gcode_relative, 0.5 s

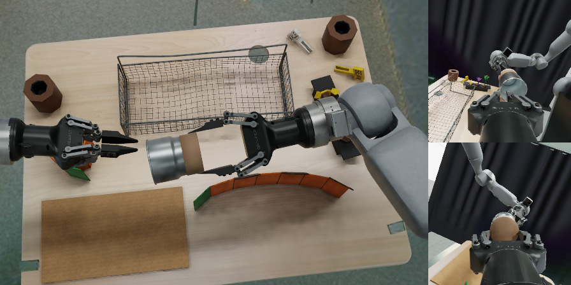R 368 44 262, -13 99 -1, 92 12 38, 67. L 392 153 267, -8 -97 -22, -96 2 26, 16. Camera 100 46 1077, 33 -4 -94, -11 -99 0

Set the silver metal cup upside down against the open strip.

T1 G91 G1 X-31.1 Y-9.3 Z2.0 A-14.9 B-6.9 C12.2 S55.0
T2 G91 G1 X-9.7 Y-45.4 Z-35.8 A11.6 B-10.4 C-13.0 S9.2
